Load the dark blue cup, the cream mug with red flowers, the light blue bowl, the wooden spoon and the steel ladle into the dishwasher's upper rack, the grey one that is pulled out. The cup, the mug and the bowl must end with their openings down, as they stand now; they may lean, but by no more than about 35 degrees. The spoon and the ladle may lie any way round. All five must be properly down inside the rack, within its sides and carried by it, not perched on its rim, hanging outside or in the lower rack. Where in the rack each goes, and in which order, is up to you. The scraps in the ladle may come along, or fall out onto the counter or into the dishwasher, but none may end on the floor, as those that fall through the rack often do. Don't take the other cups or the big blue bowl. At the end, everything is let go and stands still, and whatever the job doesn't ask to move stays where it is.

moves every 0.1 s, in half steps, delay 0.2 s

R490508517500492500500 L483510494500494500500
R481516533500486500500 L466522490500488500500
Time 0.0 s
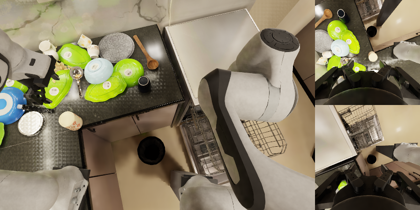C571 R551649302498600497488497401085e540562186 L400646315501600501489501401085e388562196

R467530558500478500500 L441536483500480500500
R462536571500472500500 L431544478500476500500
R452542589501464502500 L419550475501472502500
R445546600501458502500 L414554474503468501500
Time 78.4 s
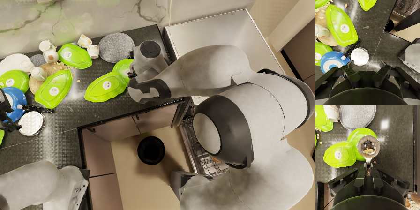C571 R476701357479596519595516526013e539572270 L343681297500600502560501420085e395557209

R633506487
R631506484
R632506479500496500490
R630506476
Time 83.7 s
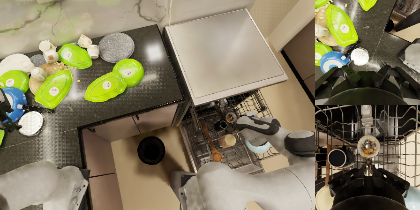C571 R632802315478596519595516528013e619647250 L343681297500600502560501420085e395557209

R501518502
R500500500
R500500500
hold
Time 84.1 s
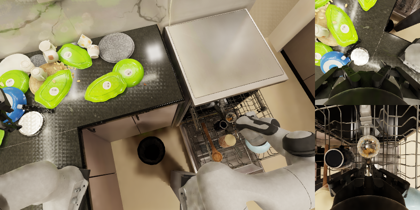C571 R632803315479596520595515528013e618649250 L343681297500600502560501420085e395557209

hold
hold
R502500499500500500517
R502500499500500500517
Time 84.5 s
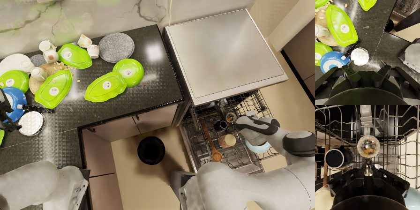C571 R632803315479596519595516528013e618649250 L343681297500600502560501420085e395557209

R500500500500500500517
R500502500500500500508
hold
hold
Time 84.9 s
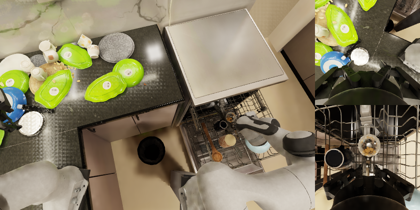C571 R632803315479596519595516528030e618648250 L343681297500600502560501420085e395557209

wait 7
R502490499
R503482497
R508460493
R508446488
R508422488
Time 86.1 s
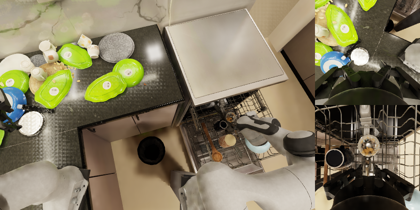C571 R633801315479596519595515528030e619646249 L343681297500600502560501420085e395557209

R504408488
R504390488
R505384485
R505380485
